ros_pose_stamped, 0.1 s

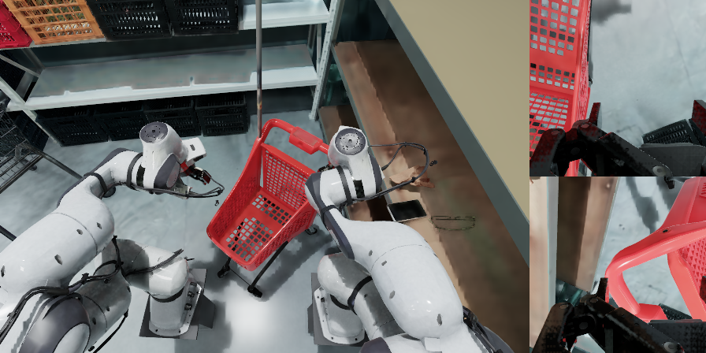R 365 -270 813, 40 -14 -91, -40 86 -31, 88. L 334 238 766, 21 -3 -98, 29 95 4, 88. Camera -185 -49 1621, 53 3 -85, 4 -100 -1
right_pose: {position: {x: 0.3646, y: -0.2697, z: 0.8128}, orientation: {x: -0.232, y: 0.948, z: -0.119, w: 0.181}}
right_gripper: {position: 0.0878}
left_pose: {position: {x: 0.3339, y: 0.2376, z: 0.7660}, orientation: {x: 0.150, y: 0.983, z: 0.003, w: 0.105}}
left_gripper: {position: 0.0878}

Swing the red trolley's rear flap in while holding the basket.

right_pose: {position: {x: 0.3698, y: -0.2518, z: 0.7982}, orientation: {x: -0.272, y: 0.936, z: -0.143, w: 0.171}}
left_pose: {position: {x: 0.3324, y: 0.2144, z: 0.7390}, orientation: {x: 0.175, y: 0.981, z: 0.001, w: 0.079}}
